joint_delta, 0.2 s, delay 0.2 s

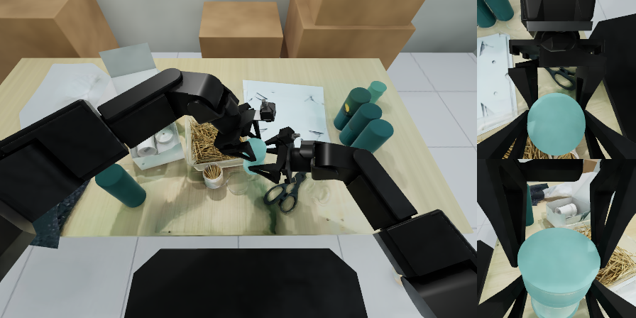R joints -14 19 23 -84 -23 57 18, 490 -23 150, 23 92 -32, 97 -24 0, 58. L joints 48 -22 -61 82 55 -55 -58, 493 -16 194, -15 -59 -79, -97 24 0, 57. Torso joints 260. Base. Camera 220 24 612, 50 -1 -86, 0 -100 1

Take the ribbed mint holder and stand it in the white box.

R500500501500500496500532 L500503501498500497500490 B500500500
